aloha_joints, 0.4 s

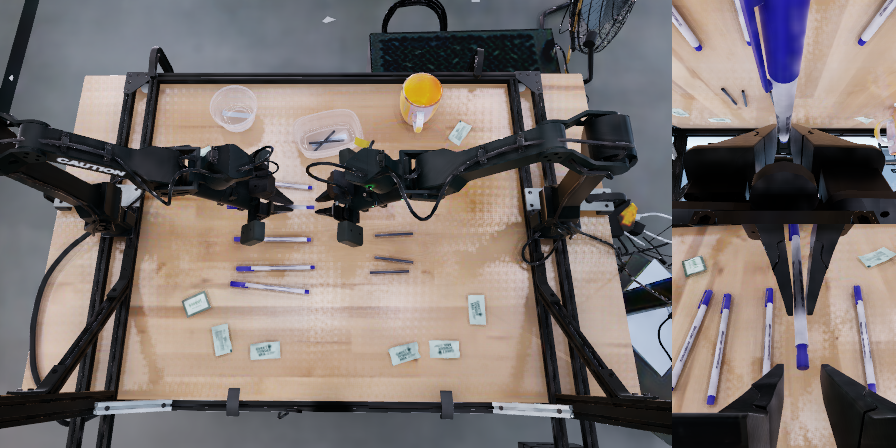R joints 0 100 59 4 0 1, 5 19 121, 2 79 -62, 100 -2 0, 20. L joints 3 78 38 0 2 2, 6 86 114, -1 -76 -65, 100 -1 0, 8. Camera -309 -17 972, 31 1 -95, 1 -100 -1
[0.057, 1.368, 0.656, -0.001, 0.043, 0.034, 0.10, 0.004, 1.752, 1.025, 0.066, 0.000, 0.015, 0.25]

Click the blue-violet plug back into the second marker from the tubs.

[0.057, 1.368, 0.656, -0.001, 0.043, 0.034, 0.00, 0.003, 1.761, 1.038, 0.059, -0.001, 0.017, 0.26]
